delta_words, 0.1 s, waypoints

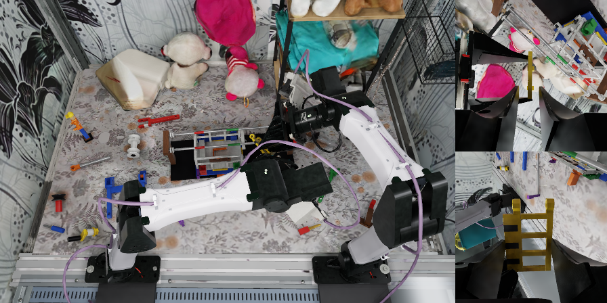R 77 727 421, -85 52 4, 51 82 24, 55. L 80 714 369, 16 75 64, -71 54 -45, 24. Camera 963, -3 87 49, 100 3 0

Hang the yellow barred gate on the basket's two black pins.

R down 1 tipaway 0 close 40 L left 1 down 4 away 5 tipnear 1 tipright 1 close 1
